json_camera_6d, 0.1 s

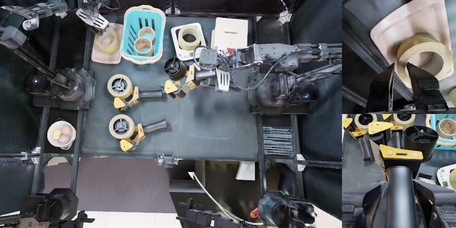R 114 -135 734, -59 13 80, 3 -98 18, 42. L -358 -400 994, -1 19 98, 87 49 -9, 23. Camera 959, 0 -18 -98
{"right": {"position": [0.114, -0.135, 0.734], "rotation": [-0.807, -0.134, -0.575, 0.031, -0.982, 0.185], "gripper": 0.042}, "left": {"position": [-0.358, -0.400, 0.994], "rotation": [0.499, -0.851, 0.165, 0.866, 0.492, -0.086], "gripper": 0.023}}

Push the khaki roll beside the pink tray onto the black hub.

{"right": {"position": [0.115, -0.135, 0.734], "rotation": [-0.808, -0.133, -0.574, 0.031, -0.982, 0.185], "gripper": 0.032}, "left": {"position": [-0.358, -0.400, 0.994], "rotation": [0.493, -0.854, 0.165, 0.870, 0.486, -0.085], "gripper": 0.000}}
